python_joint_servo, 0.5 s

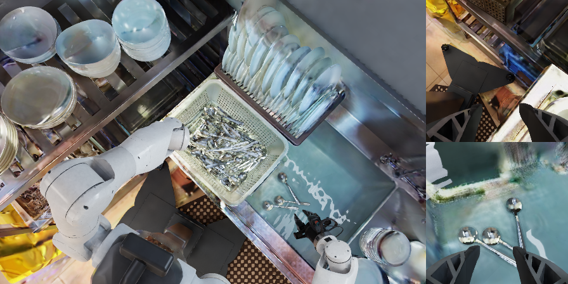R joints 23 9 -45 -90 43 10 51, 353 -427 181, 38 45 -81, 77 -64 0, 36. L joints -66 -96 77 -112 78 -39 48, 307 179 327, -16 31 -94, 93 37 -4, 38. Camera 233 -88 1367, 19 9 -98, 45 -89 0
right.servo_j([0.404, 0.150, -0.778, -1.566, 0.744, 0.170, 0.890])
right.gripper.move(0.036)
left.servo_j([-1.157, -1.675, 1.345, -1.947, 1.368, -0.680, 0.841])
left.gripper.move(0.038)

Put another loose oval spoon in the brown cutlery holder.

right.gripper.move(0.037)
left.servo_j([-0.999, -1.750, 1.265, -1.673, 0.939, -0.745, 0.720])
left.gripper.move(0.039)
